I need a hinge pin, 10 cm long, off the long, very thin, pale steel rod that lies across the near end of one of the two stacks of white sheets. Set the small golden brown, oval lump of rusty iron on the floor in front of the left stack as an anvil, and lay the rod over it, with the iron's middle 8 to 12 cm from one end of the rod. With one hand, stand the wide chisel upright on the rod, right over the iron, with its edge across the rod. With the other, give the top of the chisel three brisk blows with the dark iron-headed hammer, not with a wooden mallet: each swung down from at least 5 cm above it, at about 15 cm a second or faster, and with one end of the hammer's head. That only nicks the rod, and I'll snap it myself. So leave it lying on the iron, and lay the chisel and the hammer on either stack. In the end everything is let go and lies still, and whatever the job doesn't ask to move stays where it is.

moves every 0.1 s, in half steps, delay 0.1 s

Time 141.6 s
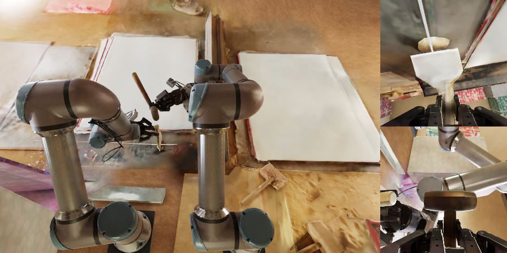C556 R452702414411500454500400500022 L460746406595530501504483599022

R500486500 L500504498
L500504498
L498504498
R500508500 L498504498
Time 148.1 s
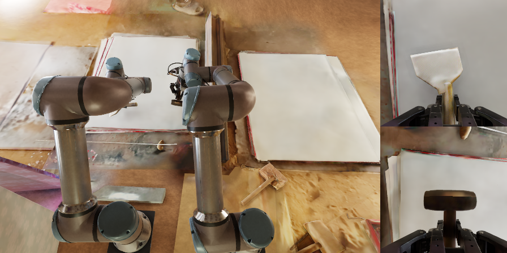C556 R482752470482598499402482503022 L403758462487599501510500599022

R495610528499500469490 L473570538502498533490
R497590514499500484490 L486562522501500518490
R499572506499500492490 L492554513500500510490
R499550504 L497538508
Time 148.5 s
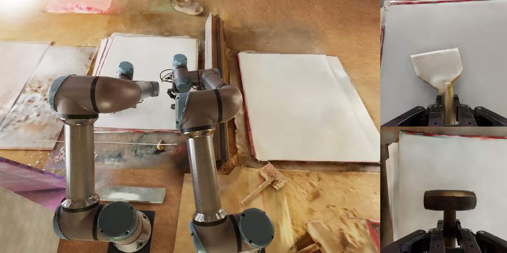C556 R482764472495600499400495503022 L400767466474597501510501600022

R499532504 L497524506
R500518502500500498528 L499510504502500502528
R500508502500500500528 L499502504502500500528
R500504502500500500528 L500498502502500500528
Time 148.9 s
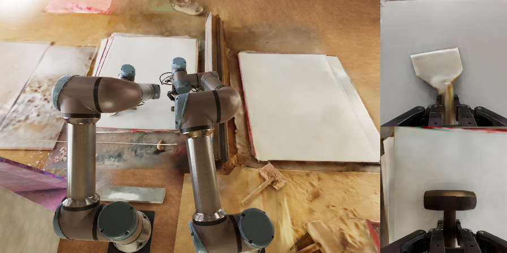C556 R482768473496600499400496503022 L399770466473596501510501600022

R500502502500500500528 L500496502500500500528
R500494500500500500518 L500486498500500500519
R500484500 L500478498
R500456500 L500450498
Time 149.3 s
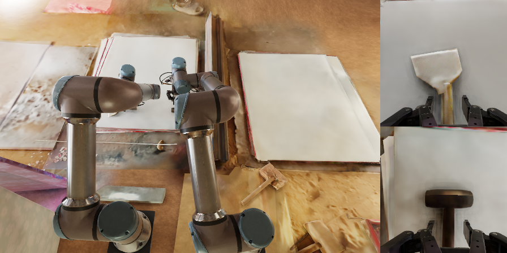C556 R482767473496600499400496503050 L399769467473596502510501600049

R500428498 L500424500
R500396500 L500398498
R500374500 L500378498
R500362500 L500362500
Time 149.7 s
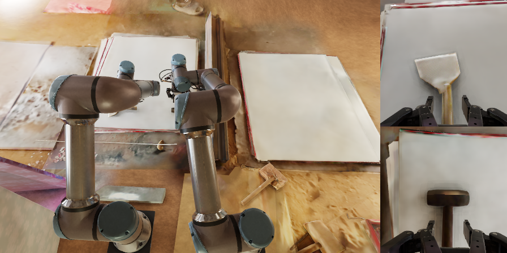C556 R482759473496600499400496503050 L399760467473596502510501600049

R500354500 L500354500
R500386498 L500386500
R500418498 L500420498
R500452498 L500452498
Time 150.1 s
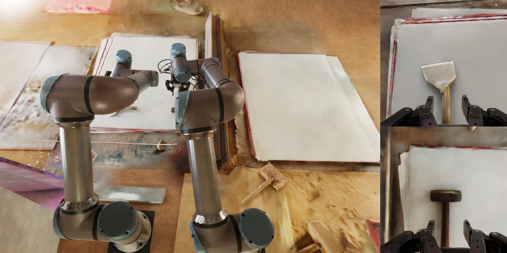C556 R482744473496600499400496503050 L399745467473596502510501600049

R500472498 L500474498
R500484498 L500486500
R500490498 L500492500
R500492500 L500494500
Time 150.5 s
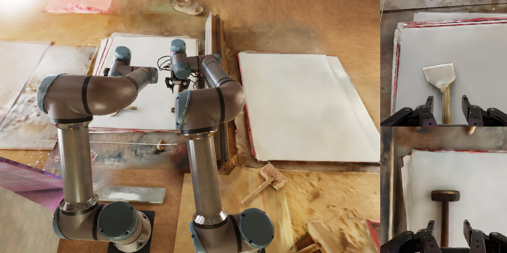C556 R482741473496600499400496503050 L399742467473596502510501600049

hold
hold
hold
hold
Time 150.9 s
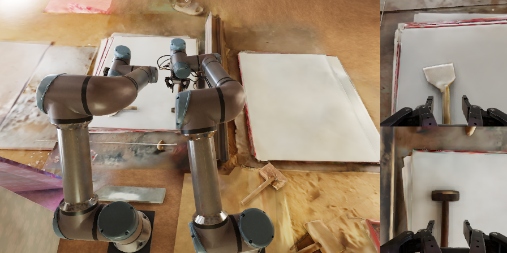C556 R482740473496600499400496503050 L399742467473596502510501600049

hold
hold
hold
hold
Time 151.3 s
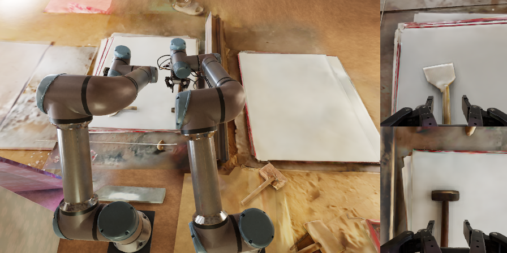C556 R482740473496600499400496503050 L399742467473596502510501600049

hold
hold
hold
hold
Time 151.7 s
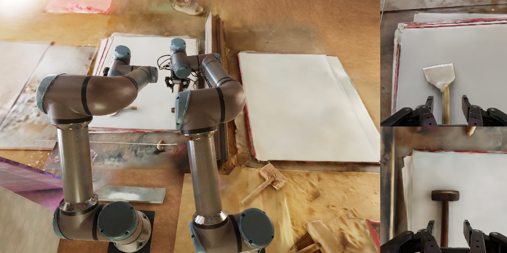C556 R482740473496600499400496503050 L399742467473596502510501600049

hold
hold
hold
hold
